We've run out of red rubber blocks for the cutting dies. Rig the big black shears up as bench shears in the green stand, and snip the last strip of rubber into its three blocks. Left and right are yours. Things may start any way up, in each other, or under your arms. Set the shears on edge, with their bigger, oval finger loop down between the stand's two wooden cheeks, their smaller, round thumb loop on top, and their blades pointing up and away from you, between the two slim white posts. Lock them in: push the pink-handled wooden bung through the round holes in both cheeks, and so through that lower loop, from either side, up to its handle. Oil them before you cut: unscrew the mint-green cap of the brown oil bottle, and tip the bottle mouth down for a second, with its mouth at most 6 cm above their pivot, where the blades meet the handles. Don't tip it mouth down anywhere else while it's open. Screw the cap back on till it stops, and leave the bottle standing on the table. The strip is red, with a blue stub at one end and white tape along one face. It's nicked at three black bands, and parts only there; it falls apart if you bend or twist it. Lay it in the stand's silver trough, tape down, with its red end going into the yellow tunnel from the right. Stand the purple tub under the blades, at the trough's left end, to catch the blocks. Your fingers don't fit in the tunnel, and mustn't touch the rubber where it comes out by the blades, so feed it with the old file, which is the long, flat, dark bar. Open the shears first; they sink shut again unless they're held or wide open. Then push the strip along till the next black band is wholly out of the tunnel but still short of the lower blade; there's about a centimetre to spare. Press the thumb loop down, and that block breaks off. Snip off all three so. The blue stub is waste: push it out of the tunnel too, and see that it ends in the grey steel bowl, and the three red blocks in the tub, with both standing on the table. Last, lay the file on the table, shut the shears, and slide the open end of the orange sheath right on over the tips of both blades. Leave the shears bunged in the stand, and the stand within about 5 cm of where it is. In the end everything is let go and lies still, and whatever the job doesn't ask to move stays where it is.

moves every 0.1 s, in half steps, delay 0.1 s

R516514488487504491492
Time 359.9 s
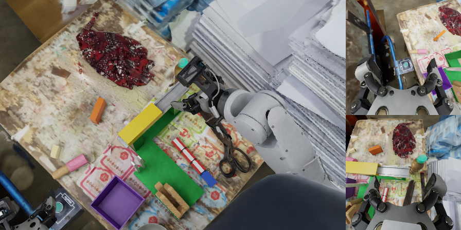C571 R508709345438557554565499576121e596706259 L416702271457555572586501550121e487701168

R532530477474508481492
R534528474469508480486
R534526474471510481490
R536526479472510480485e505494542
R537528477471510479490e604450633
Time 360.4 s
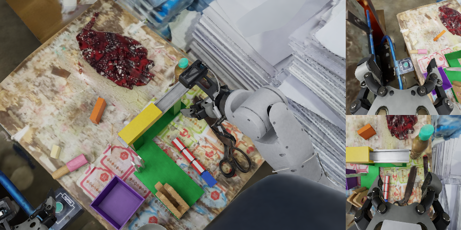C571 R515716339451576542569505572106e594706261 L416702271457555572586501550121e487701168

R537532477471508476486
R557540485476504467490e621384670
R560538487476504467486
R553534486475506471490
R546532482472508474486e520418578
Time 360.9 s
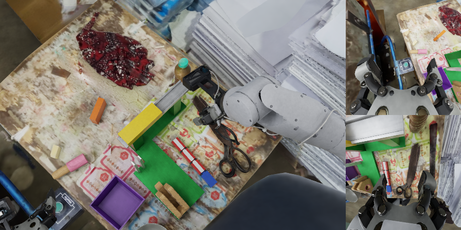C571 R525726330471594519577511563083e616687294 L416702271457555572586501550121e487701168

R546534482472508474490e510424569
R545530490476508476486
R535524491481508480490
R526520489482506484494e494466530
R515512495490502491500
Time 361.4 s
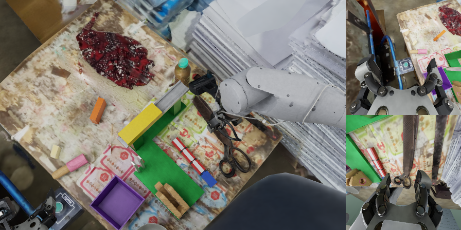C571 R534733324490599496583511555064e618673307 L416702271457555572586501550121e487701168

R513508501494504492491
R513510495491504492491
R514512494491502492494
R513510495493502493500
R512508492493502493500e498478514
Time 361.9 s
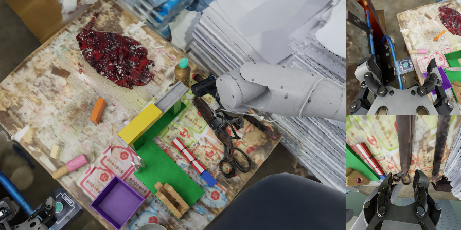C571 R537736323496599489585509552055e616669310 L416702271457555572586501550121e487701168

R514508494493504493500e498478514
R514508499493504493500
R507506501496502496500
R503504500
Re499488507
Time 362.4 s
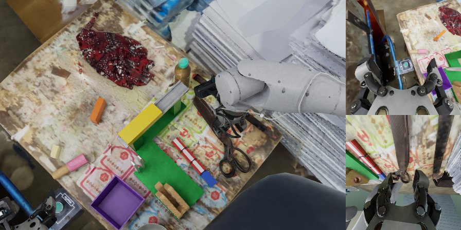C571 R540738321500599483587508549055e616666312 L416702271457555572586501550121e487701168

Re500488506
R503500503
hold
hold
hold
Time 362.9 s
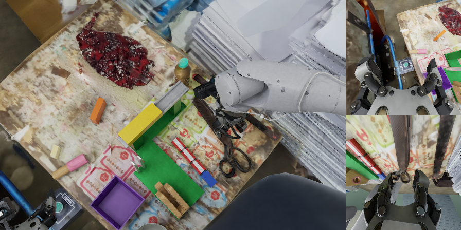C571 R540738321501599483586508550055e616665313 L416702271457555572586501550121e487701168

hold
hold
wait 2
R501506499
R501512499
R503514497
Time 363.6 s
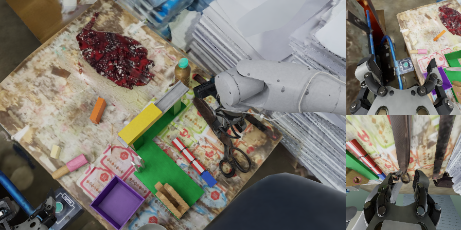C571 R540738321500599483586508550055e616665313 L416702271457555572586501550121e487701168

R500516494e498488509
R500516494e496484510
R504512501
R501512501
R500514497
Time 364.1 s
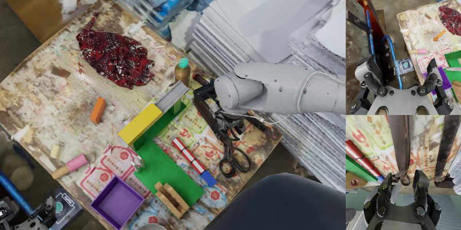C571 R540742321500599483586508550055e615664314 L416702271457555572586501550121e487701168

R500516494
R501516493e496490507
R501516493e496488507
R503512500
R500512500
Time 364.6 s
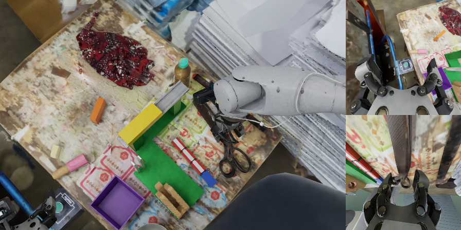C571 R540745320500599483586508550055e615663314 L416702271457555572586501550121e487701168

R500514497
R500516494
R501516493
R501516493
R500516494
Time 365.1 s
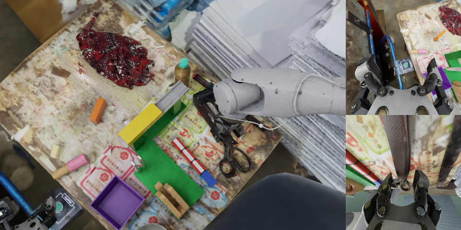C571 R540748320500599484587508549055e614664314 L416702271457555572586501550121e487701168

R500512494e495494506
R500510494e495492506
R500504500
R500504500
R500506500
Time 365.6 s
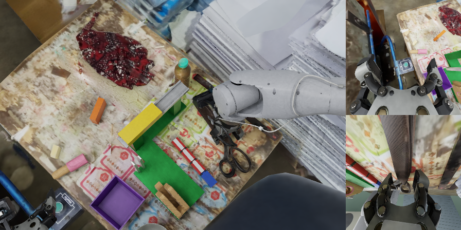C571 R540750319500599483586508550055e614663315 L416702271457555572586501550121e487701168

R500500500
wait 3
R500500500500500500460
R500500500500500500460
R500502500500500500460
R500502500500500500466
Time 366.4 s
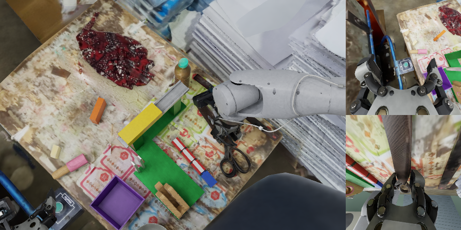C571 R540750319500599483586508550035e614663315 L416702271457555572586501550121e486701169

R500500500500500500466
R500500500500500500466
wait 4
R500492500 L506490514492498485492
R500482500 L515480528485498472492
R500452497 L517460543486498468487
R497428500499500504490 L517462543484498467491
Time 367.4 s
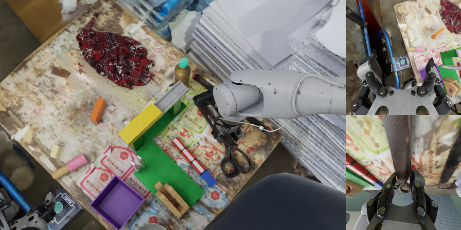C571 R540748319501598483587508550035e614662315 L418701273465567566585494552113e479700175

R494446503 L510472531492500482494e371462487
R494444503498502509490 L498482514487500493491
R495432493493502510490 L511486521486498482492
R494422495493502513490 L504480520485500484494
R496422496492502515490 L501480520485500484491
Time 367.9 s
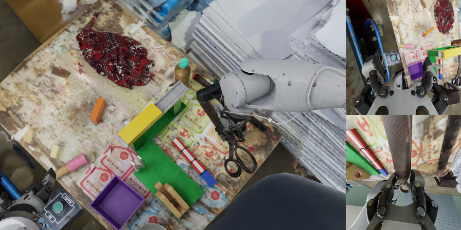C571 R541734317496598478586514549035e619657315 L423696280479579558581481555099e449688177

R497420492491502516490e534456493 L505480521488500481492
R498416493491502516490e534454490 L502478521488498481494
R501446499496502510490 L501486514491498489500e454438509
R500448494496502510490 L501486514491498489492e463444517
R494432489492500515490 L508484518488498484492
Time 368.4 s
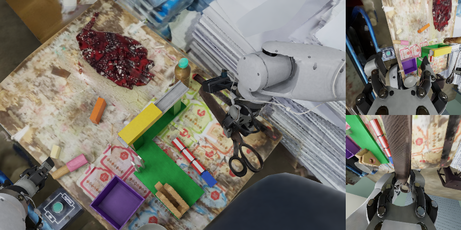C571 R541719314486595471585527545035e626649313 L425692285492586550577473558090e431670181

R492422490491500516490 L508480521488498481495
R485424489491500519490 L512478525488498478491
R478424483490498523490 L517478526486498474492
R481442488494498519490 L511480521491498483494
R471450487494496522490 L515482522491498483491
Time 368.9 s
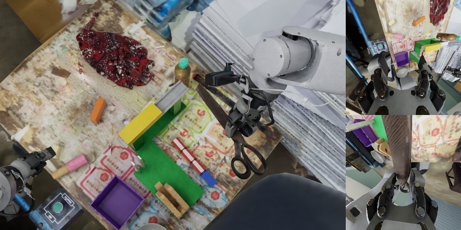C571 R538703309473588461579543543035e630644310 L428687290509591540570465563077e425657189

R455448478491492527490 L529482524488498475492e490448537
R467464483494494519490 L516486518492498485494
R460478482494494519490 L516488515494498489491
R441478473493490526490 L533490517492498482492
R449480478494490522490 L529490516495500485494
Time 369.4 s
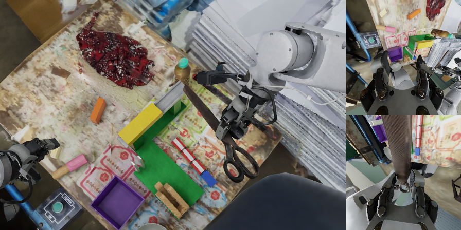C571 R530696306461581455570557543035e631644310 L433684294521591534564460566067e424649195

R447486481495488520490 L529492513498500487491
R434490480494486524490 L540496512497500486492e499486510
R437490477494488522490 L542496511498500487494e498482509
R438498479494486519490 L543500504503500494490
R433502479495482520490 L555506502505502494491
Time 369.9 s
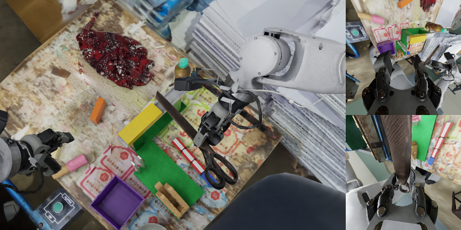C571 R516694301452570448553571546035e623650314 L443682297534589532558454568054e424645200

R433504479495484517490 L561508499505502494495
R434506480496482516490 L565510497508502497491e499514486
R431508483498480517490 L572512495511504500492e492496476
R431506483498482517490 L567516489510502501494
R450502487498488511490 L545512490
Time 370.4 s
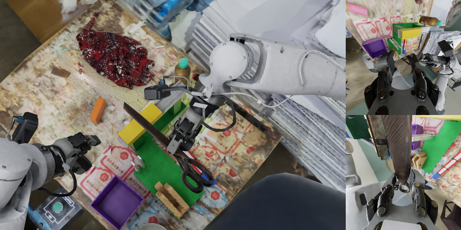C571 R498697297450561438533579552035e608660319 L460684298537584539556447563040e424648196

R458500489499490510490 L535510491504502501492
R461500492499490510490 L534508496504502501492
R464500492498490509490 L538508494506502500494
R470498491499492507490 L528506496
R476496494500494506490 L524506495
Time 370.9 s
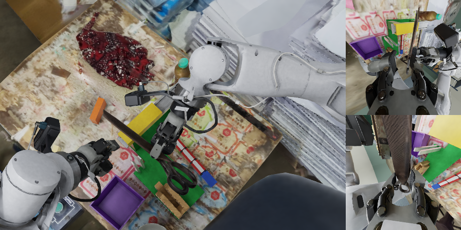C571 R490699295451557434523582553035e598664320 L468686297537583543557444560032e423646193

R480496495500494506490 L517506496501500501500
R481496497500494506490e480490507 L514504497
R483494495499496504490e482488508 L514504497503500500500
R483492498499496504490 L514504497
R483494498500496506490 L514504497503502500500e496488496
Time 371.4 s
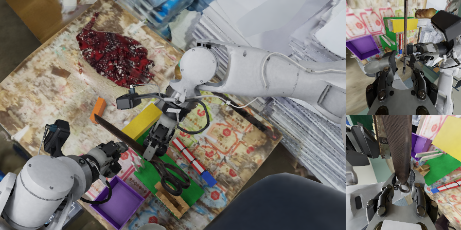C571 R485700294452555432518582554035e593664321 L473687296536582544557443558031e423645193

R487494496 L510502498e494478497
R493492496
R496490499
R497492500
R497492500
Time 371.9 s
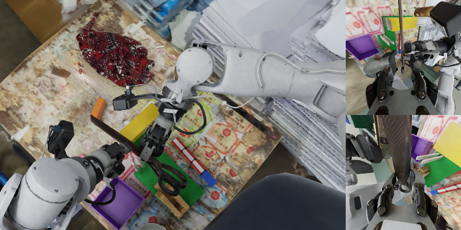C571 R484700294453555431516582554035e591664321 L475687296537581545558442557031e422643193

R497492500
R497492500
R499494499
R499496499
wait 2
L509518508
L515532514499502499500
L515530511
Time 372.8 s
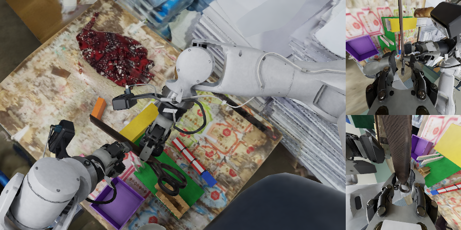C571 R483700294452555431516582554035e591664321 L476689297537581545558442557031e422643193

L509524511e502488515
L510522512e501482517
L508522510
L505514507
L506510505
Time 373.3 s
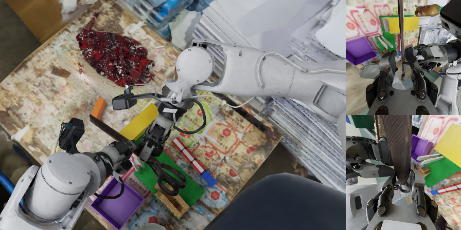C571 R483699294452554431516582554035e591664321 L478694299538581544558442557031e423642197

L506512505e500484511
L507516507e499478513
L502514507
L505514507
L503508506
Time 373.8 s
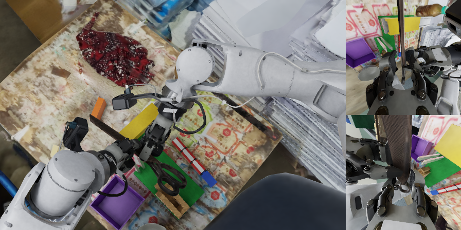C571 R483699294452554431516582554035e591664321 L479697301538581544558442557031e423640199

L503506503500500500469e500488506
L501502501500500500469e499486504
L500500500499500501480
L500498500500500500489
L501500501500500500489
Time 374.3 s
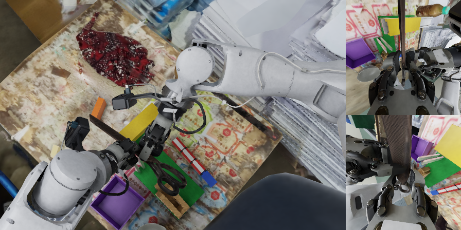C571 R483699294452554431515583554035e591664321 L480698301537582544558442557011e423639200

L501500501500500500489
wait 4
R500500500500500500522
R500500500500500500522
R500500500500500500520
R501504501500500497505
R501504501
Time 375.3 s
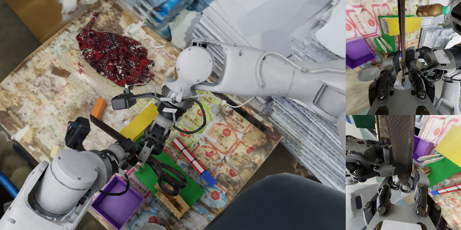C571 R483699293452554431515583554056e591664321 L480699301537582544558442557011e423639200

R501504501
R501504501
R515490519
R527474538
R533460552 L482498499495498514490
R536454555 L466498499491498527490e504450522
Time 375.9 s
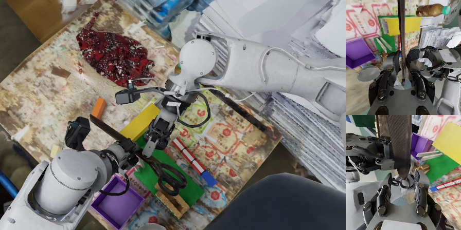C571 R486697296454554430516583554056e592663321 L480698301537582544558442557011e423639200

R539452552 L472494498493498531490e507442528
R540450548 L480496492492496533490
R528462534 L494498492494498522490
R531462534e526464505 L507498490494500519490
R537456537e529460504 L504502484490498526490e530400541
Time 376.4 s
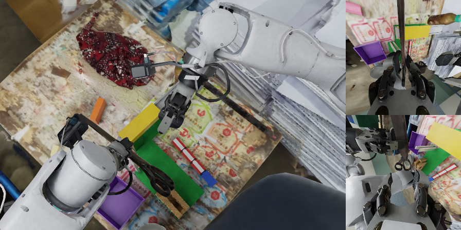C571 R495687307453555431516583554056e598657322 L474698300516591539567462563011e425630206

R536464538 L502500486491500524490e533410538
R518484519 L505504486491498527490
R504498504 L513510482489494530490
L529516477484498532490e584416569
Re504480504 L522516482487498529490e583434563
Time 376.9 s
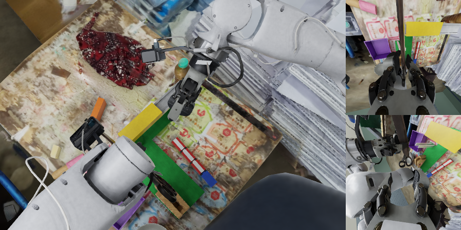C571 R500680312453555431516583554056e602652323 L477701295493596528570485570011e436608218

Re504476504 L514512488491498524490
R503502503 L510510492494498519490
L511510494495498514490e559468530
L508510497495498512490e562462524
L501506499496500513490
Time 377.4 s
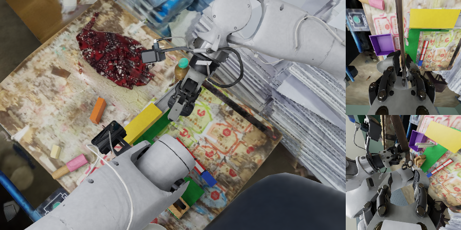C571 R500680312453555431516582554056e602649324 L483704292477595521570501572011e453598229

Re503478503 L501506499498500511490
Re504478504 L507506495496498510490e557474514
L506506497496498507490e567468515
L496500502499500507490
L490498502
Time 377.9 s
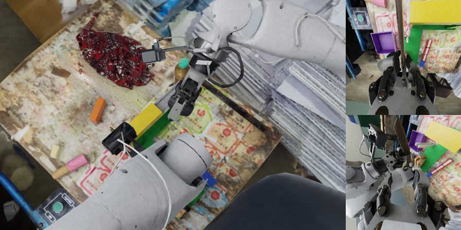C571 R500680312453555431516582554056e603647324 L485706291470594517569508572011e465592234

L494500500
L496500502
L496500502
L496500502
hold
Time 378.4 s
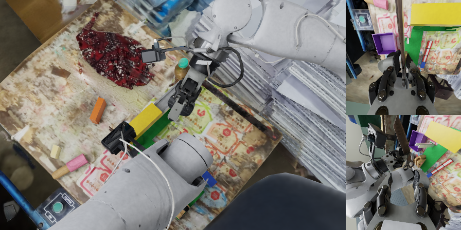C571 R500680312453555431516583554056e603646324 L484706291469594517569509572011e467592234

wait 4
L499506499
L499512499
L499512499e526490505
L500512500e533488506
L497510500
L497512500
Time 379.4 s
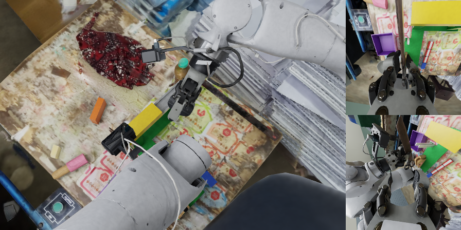C571 R500680312453554431516583554056e603646324 L484708291469593517569509572011e470591235

L501514499
L501514499
L501512499e514500505
L500514500e514502505
L500514500
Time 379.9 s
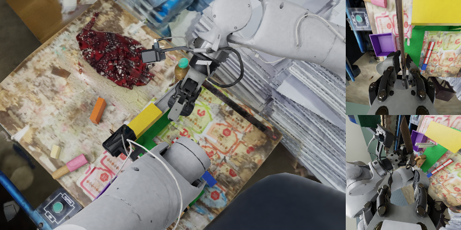C571 R500680312453554431516583554056e603646324 L484711291469593517569509572011e472592236

L500512500
L501512499
L500514500
L501514499
L501514499
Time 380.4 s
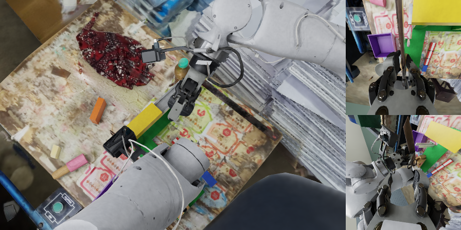C571 R500680312453554431516583554056e603646324 L483714291469593517569509572011e473594237

L501514499
L501512499
L500514500
L501516501e489518506
L501514499e486518506
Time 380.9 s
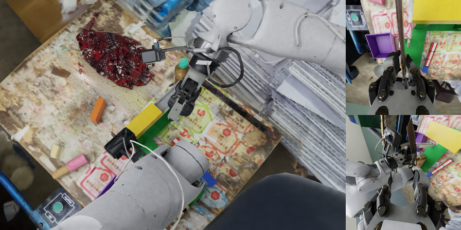C571 R500680312453554431516583554056e603646324 L483718291469593517569510572011e473596239

L504512498
L503512500
L501512501
L500514500
L500514500
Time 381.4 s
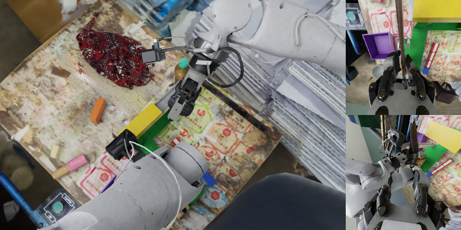C571 R500680312453554431516583554056e603646324 L484721291469593517568509572011e471599240

L500514500
L501514499e487518505
L501514499e485520505
L503514497
L501506499
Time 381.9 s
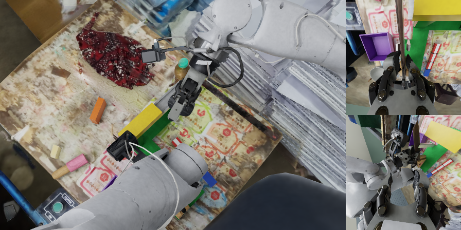C571 R500680312453554431516583554056e603646324 L484724291469593517569510572011e470602241

hold
hold
hold
L499500501500498500518
L499500501500498500518
L501500499499498499515
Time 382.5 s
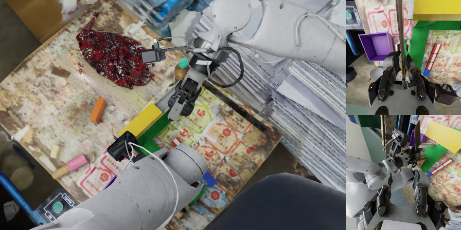C571 R500680312453554431516583554056e603646324 L483724291469593518568509572019e470603241

L501502496
hold
hold
hold
L511470494
L521440489500502500500
